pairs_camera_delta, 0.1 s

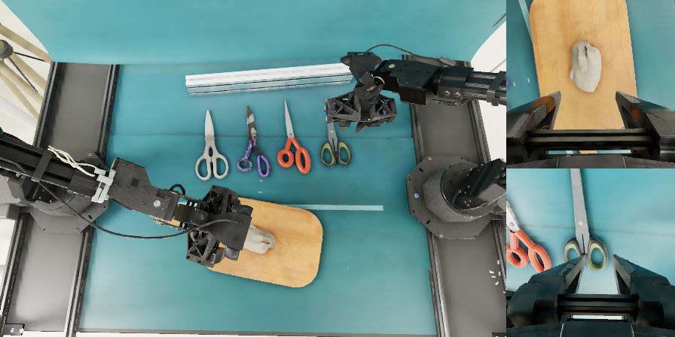R 240 -102 792, -3 34 94, 100 -2 4, 33. L -41 138 687, 48 37 79, -31 92 -25, 69. Camera 806, -1 -29 -96

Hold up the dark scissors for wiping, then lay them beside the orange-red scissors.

R: position x=+38 y=-16 z=-48 rotation rx=+0.3 ry=+0.0 rz=+0.6 grip=+1 | L: position x=-43 y=-14 z=-44 rotation rx=-0.2 ry=+0.2 rz=-0.3 grip=-1
